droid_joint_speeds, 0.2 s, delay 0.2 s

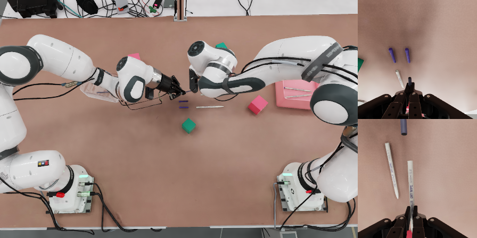R joints 37 27 9 -109 -21 117 -30, 419 -172 89, 1 -37 -93, 100 1 0, 9. L joints 10 50 -55 -127 5 183 -121, 417 4 83, 1 -69 -72, 100 2 -1, 4. Camera -93 21 1040, 36 0 -93, -1 -100 -1

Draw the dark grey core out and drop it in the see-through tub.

[-0.24, 0.13, 0.14, -0.23, 0.24, 0.69, -0.28, 1.00, 0.45, -0.75, -0.16, -0.08, -0.17, -0.84, 0.08, 1.00]
